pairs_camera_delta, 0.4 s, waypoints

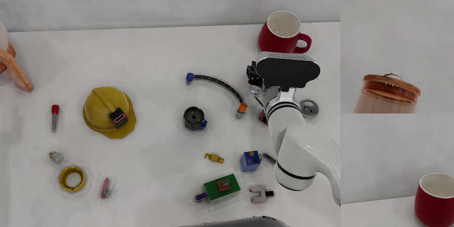R 211 -97 809, 9 -50 86, 99 9 -5, 54. L -341 -28 611, -7 -100 6, 97 -8 -22, 62. Camera 775, 0 -43 -90

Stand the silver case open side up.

R: position x=+0 y=-8 z=+14 rotation rx=-0.1 ry=-0.3 rz=+0.2 grip=-1
